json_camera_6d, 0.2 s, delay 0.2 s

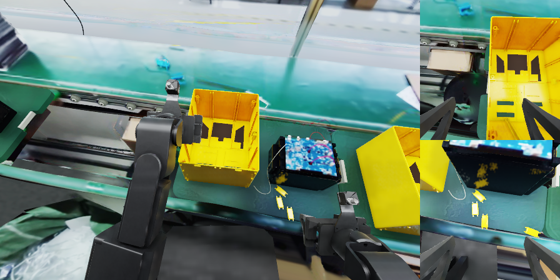R 278 200 473, 1 -9 100, 100 1 -1, 84. L -81 -42 511, 7 -18 98, 99 9 -6, 84. Base. Camera 667, -1 -48 -88
{"right": {"position": [0.278, 0.200, 0.473], "rotation": [0.009, -0.996, -0.091, 1.000, 0.010, -0.012], "gripper": 0.084}, "left": {"position": [-0.081, -0.042, 0.511], "rotation": [0.076, -0.980, -0.182, 0.994, 0.088, -0.059], "gripper": 0.084}, "base": [0.000, 0.000, 0.000]}

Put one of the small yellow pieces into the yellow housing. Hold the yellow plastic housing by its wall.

{"right": {"position": [0.264, 0.225, 0.513], "rotation": [0.078, -0.997, -0.019, 0.996, 0.079, -0.029], "gripper": 0.042}, "left": {"position": [-0.084, -0.031, 0.529], "rotation": [0.080, -0.988, -0.134, 0.994, 0.090, -0.066], "gripper": 0.040}, "base": [0.000, 0.000, 0.000]}
